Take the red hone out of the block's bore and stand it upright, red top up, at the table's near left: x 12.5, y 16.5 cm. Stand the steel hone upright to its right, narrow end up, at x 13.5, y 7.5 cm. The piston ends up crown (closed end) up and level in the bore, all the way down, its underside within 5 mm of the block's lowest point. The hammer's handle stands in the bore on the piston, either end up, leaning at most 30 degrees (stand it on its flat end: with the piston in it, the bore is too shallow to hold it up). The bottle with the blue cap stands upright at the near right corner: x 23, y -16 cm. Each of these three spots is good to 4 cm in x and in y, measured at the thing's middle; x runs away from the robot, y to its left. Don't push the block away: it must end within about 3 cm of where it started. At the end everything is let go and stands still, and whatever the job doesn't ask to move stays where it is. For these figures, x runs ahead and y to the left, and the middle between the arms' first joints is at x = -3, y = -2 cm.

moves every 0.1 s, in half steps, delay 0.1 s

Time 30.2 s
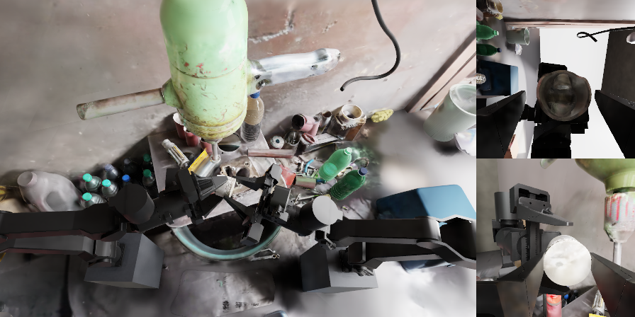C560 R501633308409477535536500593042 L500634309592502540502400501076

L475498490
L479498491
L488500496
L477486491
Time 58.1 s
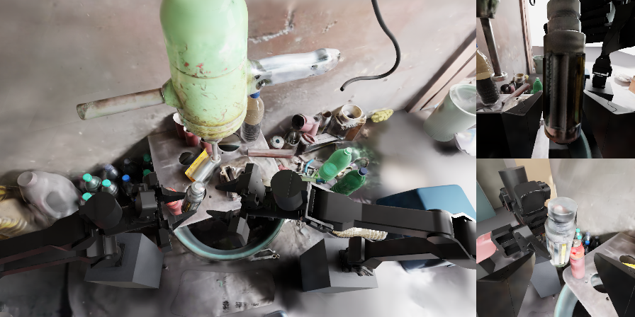C560 R490642304406529519525517595063 L480651305594512531531499405037

R462468511499502504500
R464468509499500504500
R469474508499500504500
R479482503
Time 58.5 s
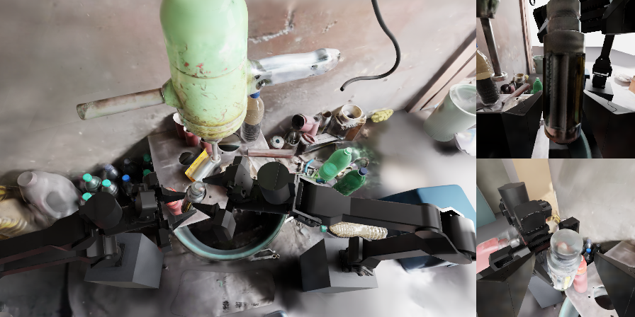C560 R483636306406527520525518595063 L480651305594512531531499405037

R486486502
R494494501
hold
R500502502500500500460
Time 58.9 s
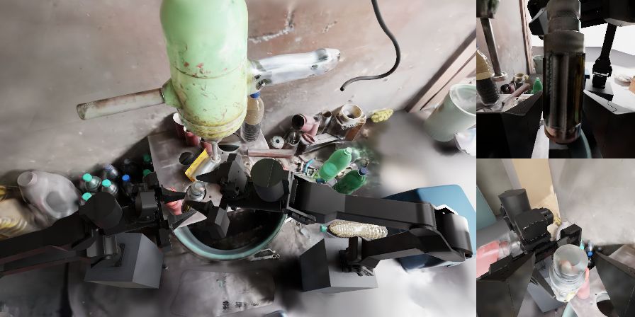C560 R481634306405526519525518595063 L480651305594512531531499405037

R500500502500500500460
R500500500498500500460
R500498498500500500472
R500502500500500500475
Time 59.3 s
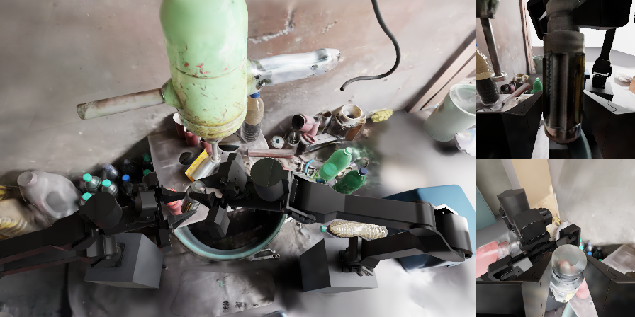C560 R481634307406526520525518595025 L480651305594512531531499405037

R500500500500500500475
R500500502500500500475
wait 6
L500502500500500500536
L498500500500498500536
L500500500500498500534
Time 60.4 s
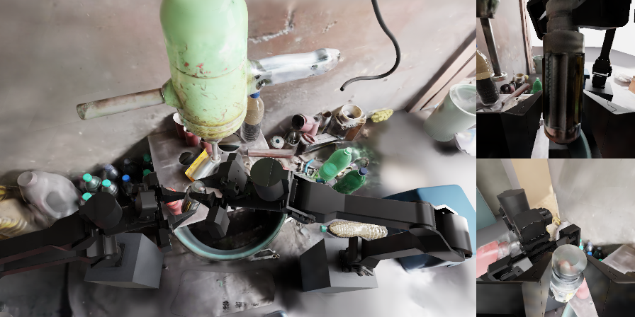C560 R481635307406527520525519595025 L480650305595511531531499405048

R500494498 L500506500498500502513
R502490500 L500508502
R500494500 L500504498
hold
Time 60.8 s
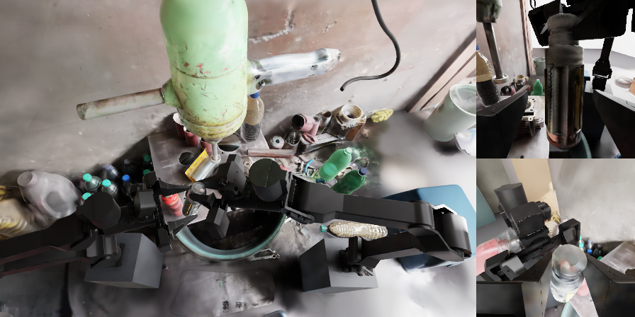C560 R481636307406528519525519595025 L480650305595510531531499405072

hold
L490494497
L477482493
L461470488
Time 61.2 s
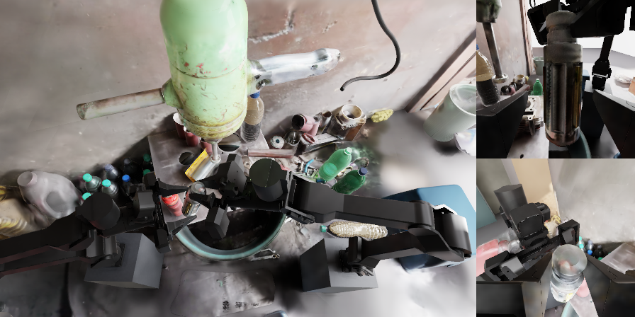C560 R480635307406527519525519595025 L479650305594511531531499405072

L449460487500498502500
L446452498495490509500
L448450511491484517500
L448442523489478523500
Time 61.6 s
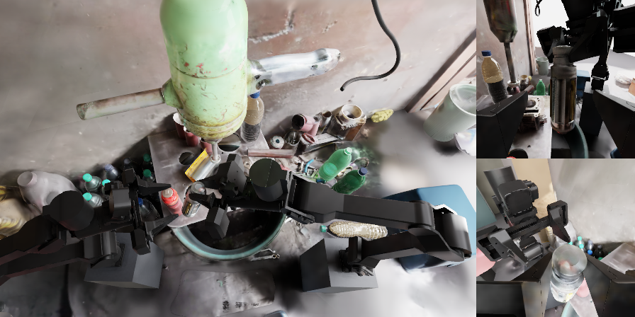C560 R480635307406527519525519595025 L469640303593513535535498406072

L451444529486476526500
L451442533486474526500
L451442533486472526500
L462456523489478523500
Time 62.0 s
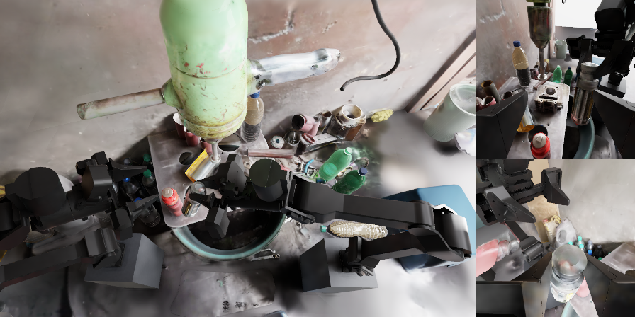C560 R480635307406527519525519595025 L459628309582532548552497414072

L471466518491484517500
L486484510495492507500
L496494501
hold
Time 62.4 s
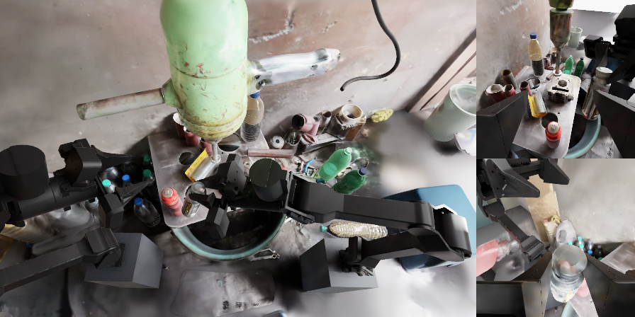C560 R480635307406527519525519595025 L454623312573542553559499419072

hold
hold
R491548521504506488490
R478658568511514463490
R484750599514518441490
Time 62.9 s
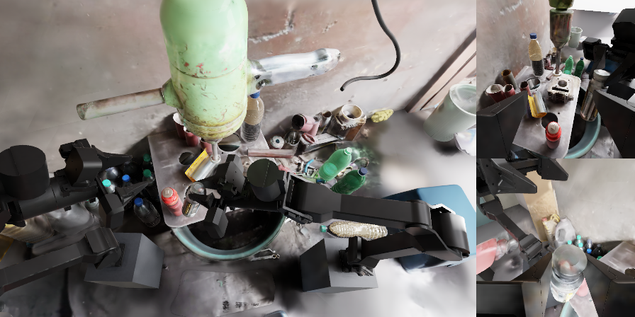C560 R479641309407531521527516595025 L454623312573542553559499420072

R504724585512514447490
R509608538506506475490
R501516506
R496490497
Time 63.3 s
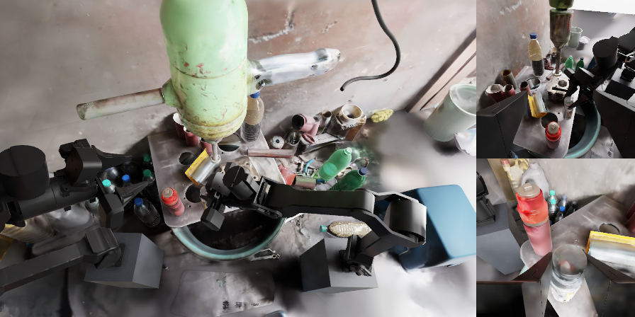C560 R481676322422555531537500593025 L454623312573542553559499420072

hold
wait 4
R500504500
R500506500
R500510500
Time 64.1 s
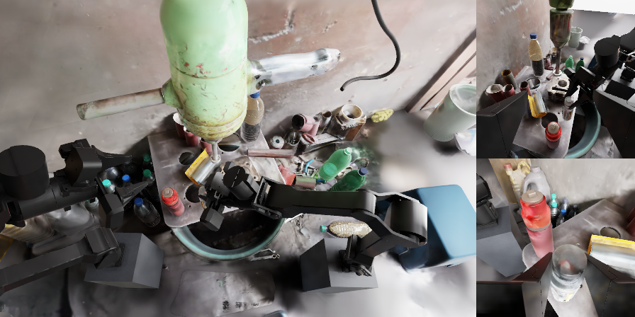C560 R480676322421554531537501593025 L454623312573542553559499420072

R500512500
R502512500
R502508502
R500508498
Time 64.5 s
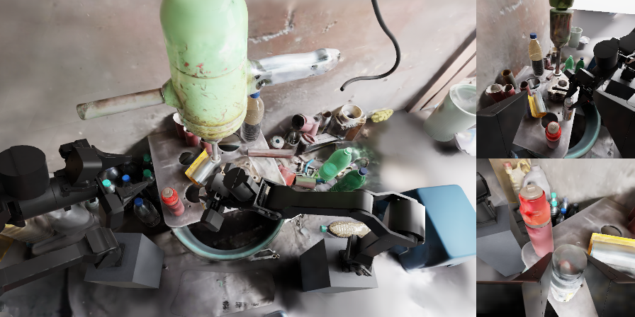C560 R481677322421554531537501593025 L454623312573542553559499420072

R500508500
R500510500
R500508500
R500510500
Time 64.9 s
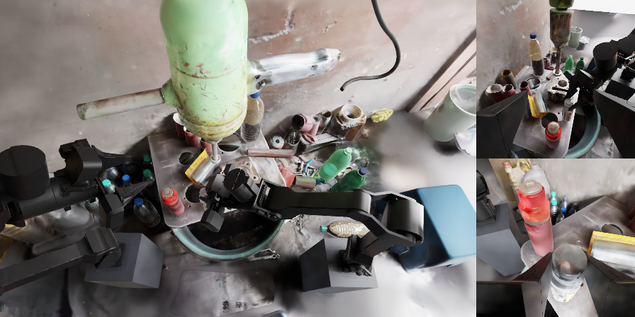C560 R481679322421554531537501593025 L454623312573542553559499420072

R500508500
R500510500
R500510500
R500512500
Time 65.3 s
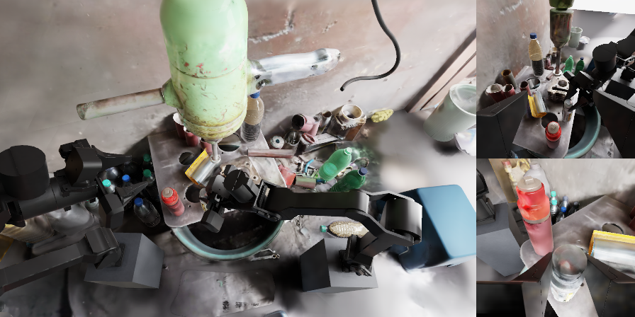C560 R480680322421553531537501593025 L454623312573542553559499420072

R502512500
R502514500
R502518500
R502518498
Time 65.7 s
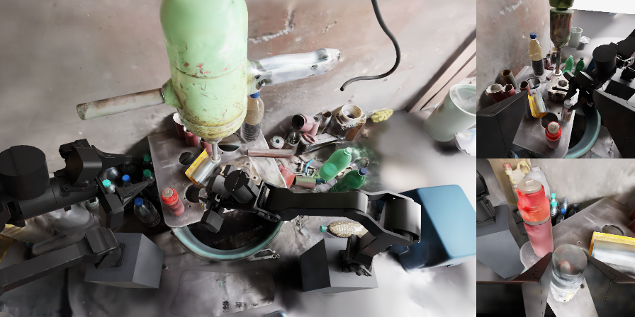C560 R480680322420551531537501593025 L454623312573542553559499420072

R502520498
R504524499
R500500500500500500490
hold
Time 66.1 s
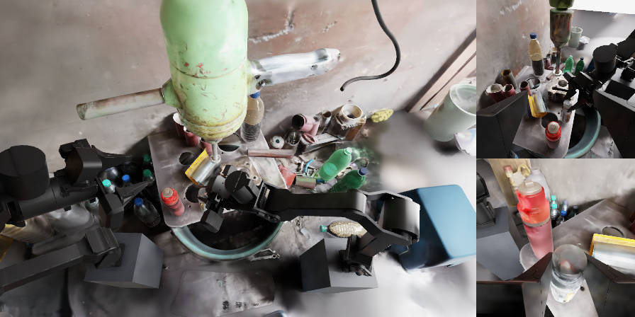C560 R480680322419550531537501593025 L454623312573542553559499420072

R502508500
R502506500
R502508498
R502506498500500498536
R502508498500500498536
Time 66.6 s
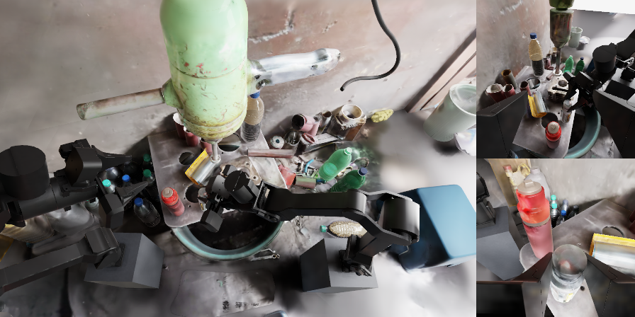C560 R480680322420550531537501593025 L454623312573542554559499420072

R502508500500500500532
R500506500500500500511
hold
hold
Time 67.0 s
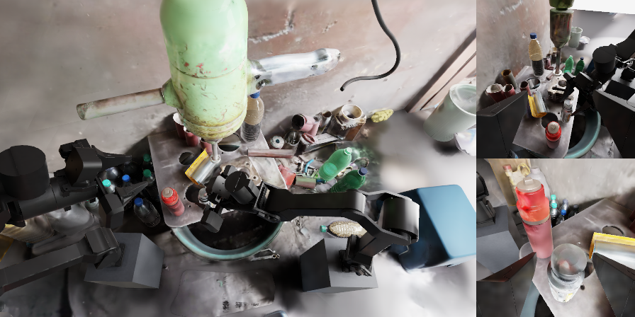C560 R480680322420550531537501593060 L454623312573542554559499420072

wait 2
R511490495
R523484491
R542470486498500498500
R555460482
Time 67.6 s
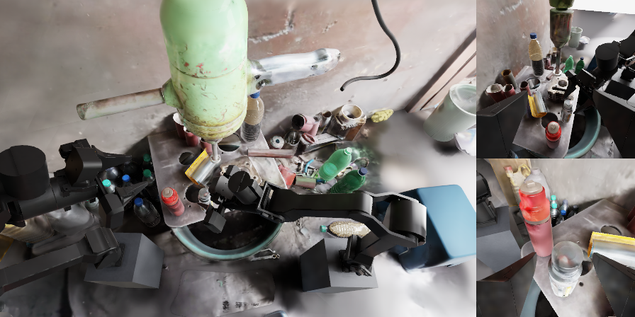C560 R483678321420550531537501593060 L454623312573542554559499420072

R573448486494506497500
R584444492491510495500
R591442499487516494500
R591444499485518494500
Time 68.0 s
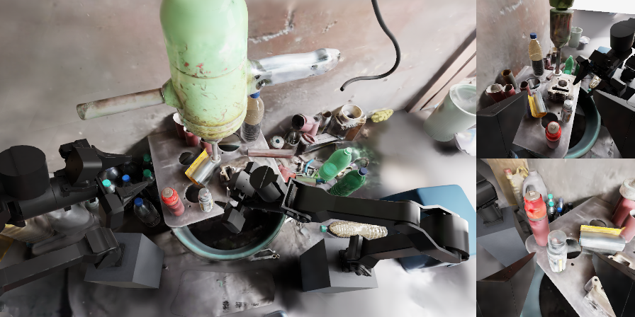C560 R497667319422554533541504591060 L454623312573542554559499420072

R578452507480522497500
R563458513478526501500
R552466518473530502500
R550466519473532504500
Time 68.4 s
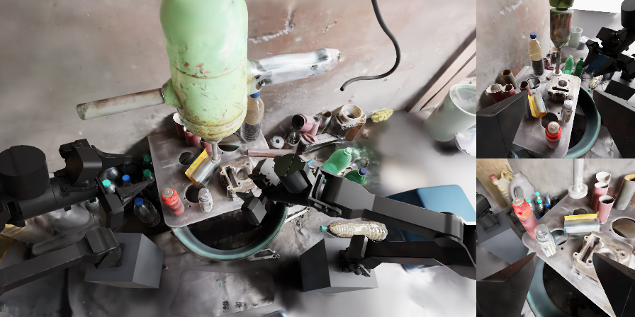C560 R511657321429560537556515582060 L454623312573542553559499420072

R550466519475530504500
R549468521475530504500
R549470521473532502500
R548468519473532504500
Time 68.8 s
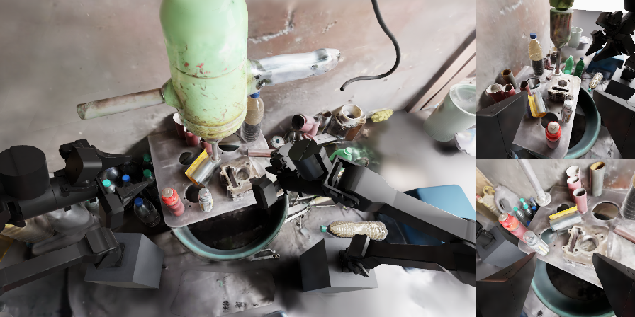C560 R521650325437565542572529563060 L454623312573542553559499420072

R538476514479524503500
R529482512486518502500
R513490506494510501500
R504496503
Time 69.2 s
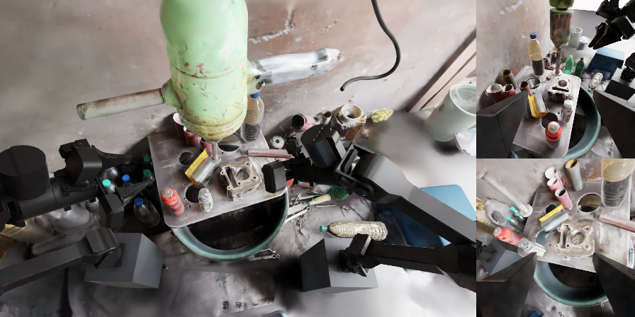C560 R528645328442569543580538547060 L454623312573542553559499420072

hold
hold
hold
R501502504496502499500
R500510512490508501500
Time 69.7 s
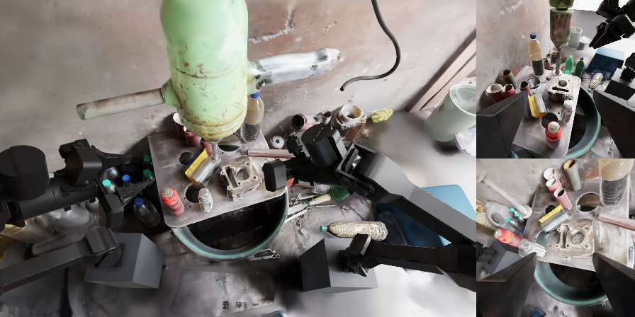C560 R528645328442569543580538545060 L454623312573542554559499420072

R502520527481518503500
R503528539471528506500
R505536551462538509500
R512546560456548510500
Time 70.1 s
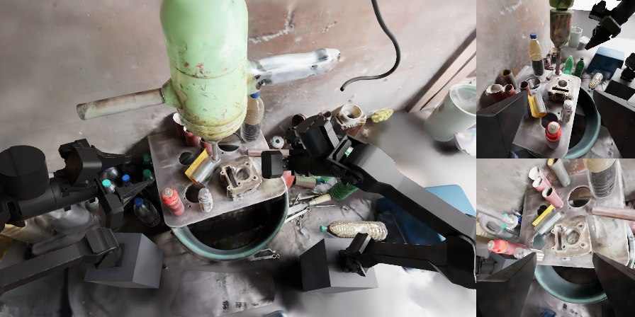C560 R529650334447574541585546526060 L454623312573542554559499420072

R518552569452554511500
R526560574446560512500
R531564577443564514500
R540568576443570514500
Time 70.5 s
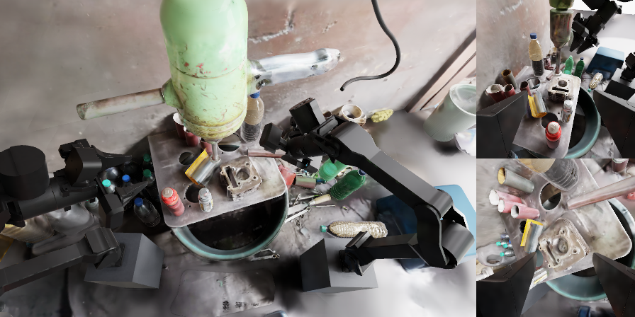C560 R534661348457584533581552475060 L454623312573542554559499420072

R546570573443572514500
R555570570445572516500
R557568565449570517500
R558564557451568515500
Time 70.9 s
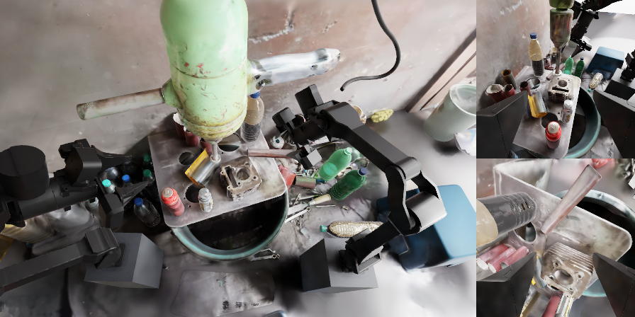C560 R544675362462590521550539422060 L454623312573542554559499420072

R554558548456562514500
R549552539462554513500
R542544528470544510500
R531532521479534507500
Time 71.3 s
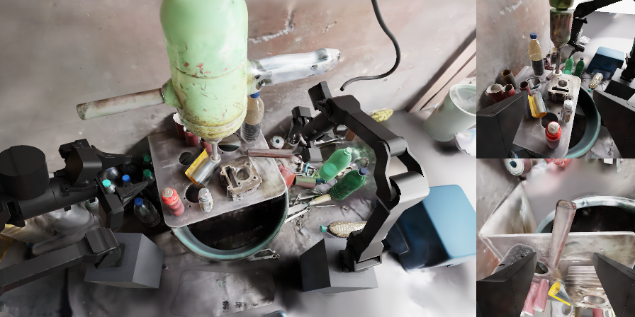C560 R554685370462592512513518402060 L454623312573542554559499420072

R519518511485520504500
R507506505494508501500
hold
hold
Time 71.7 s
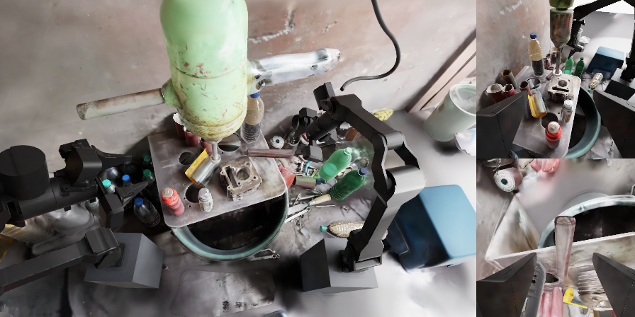C560 R558689373461592508496507400060 L454623312573542554559499420072

hold
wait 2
R498512502
R493522503
R492530503
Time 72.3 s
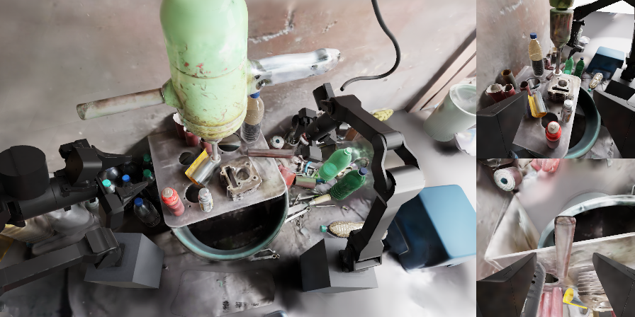C560 R558690373460592508497507400060 L454623312573542554559499420072

R492526501
R492524503
R492526503
R490530503
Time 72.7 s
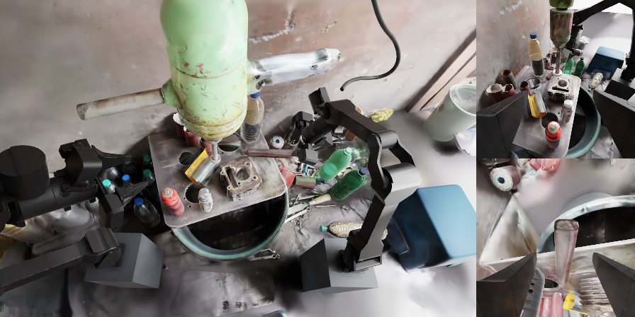C560 R556695374460591508497507400060 L454623312573542554559499420072

R490532503
R492524501
R492522501
R490524503
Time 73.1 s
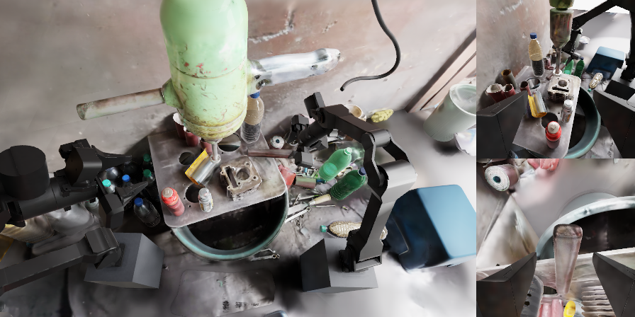C560 R554701374461592508497507400060 L454623312573542553559499420072

R492524503
R494518501
R495512503
R498508502
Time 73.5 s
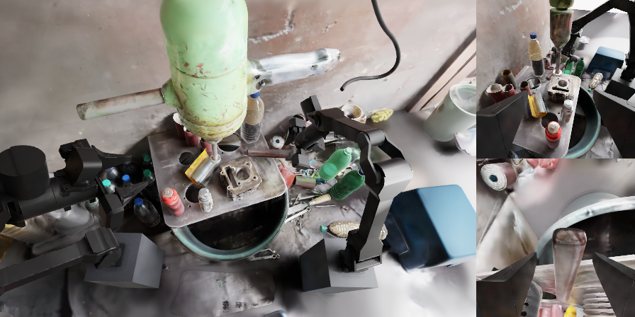C560 R553704374461592508497507400060 L454623312573542553559499420072

R498504500
R500500500500500500460
R500502500500500500460
R500502498500500500460
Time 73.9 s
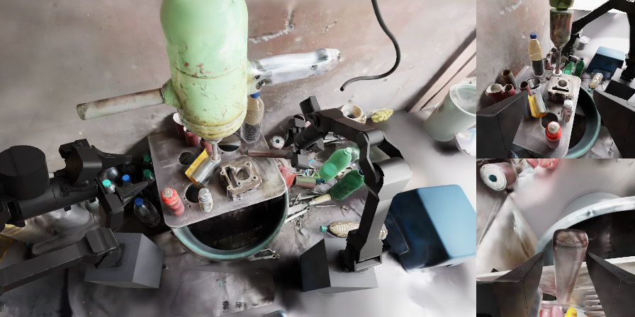C560 R552705374461592508497507400037 L454623312573542554559499420072

R500502500500500500473
R500502498500500500474
R500500500500500500474
R500500500500500500474
R503492496
R505480497
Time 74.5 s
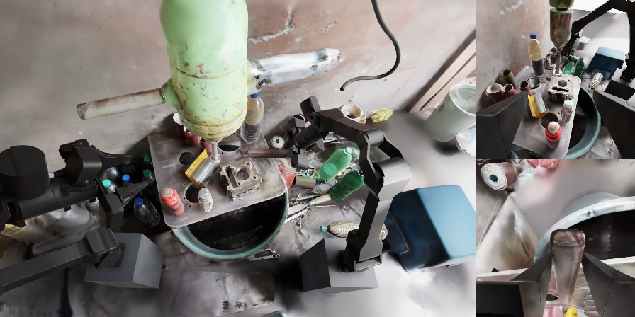C560 R552705374461592508497508400027 L454623312573542554559499420072

R509458495
R513436496
R519412493
R522398487502496500490
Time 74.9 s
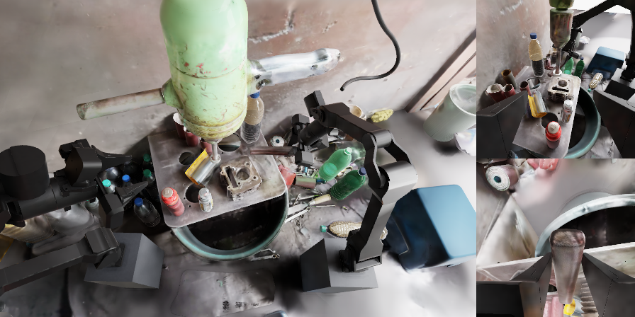C560 R555696373461592508496507400027 L454623312573542554559499420072

R521390483506486499490
R519388482510478497490
R515386482514472498490
R517388480515470496490
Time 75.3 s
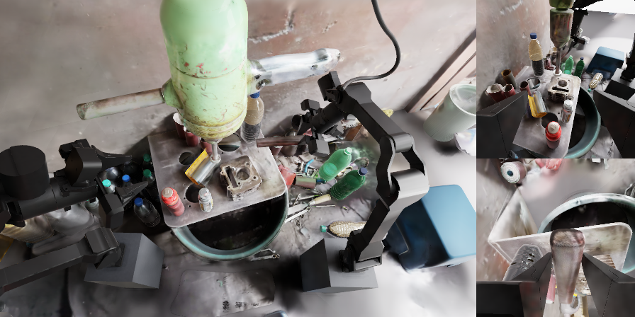C560 R558675371461592507507511401027 L454623312573542554559499420072

R512410484512474498490
R510430487510480497490
R505466495506490499490
R502488498
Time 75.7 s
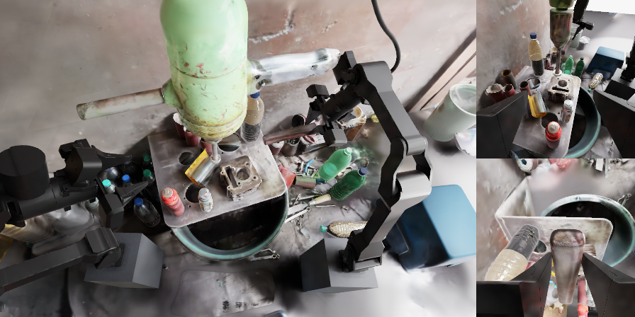C560 R560658368461592507523518404027 L454623312573542554559499420072

hold
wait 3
R498500502502498500490
R490500501510490497490
R479504503519480497490
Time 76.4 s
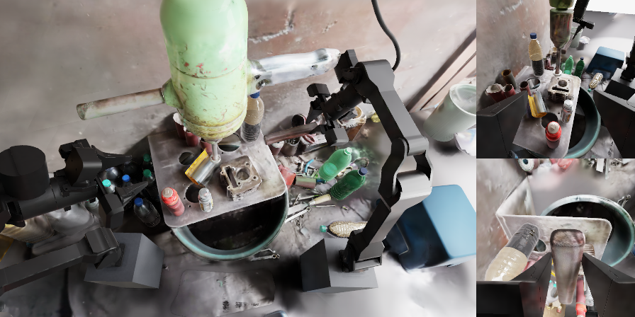C560 R561658368461592508524518405027 L454623312573542554559499420072

R465504503527466494490
R457504504536456491490
R449502501542450488490
R442502498548444487490
